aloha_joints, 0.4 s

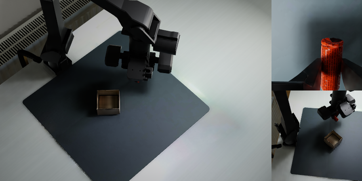R joints 32 90 56 -56 0 84, 217 135 55, -1 -1 -100, -79 -61 1, 15. Camera 744 -394 1223, -36 35 -86, 70 71 0
[0.554, 1.579, 0.977, -0.980, 0.002, 1.468, 0.18]

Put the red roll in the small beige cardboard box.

[0.555, 1.563, 1.018, -1.036, 0.002, 1.469, 0.08]
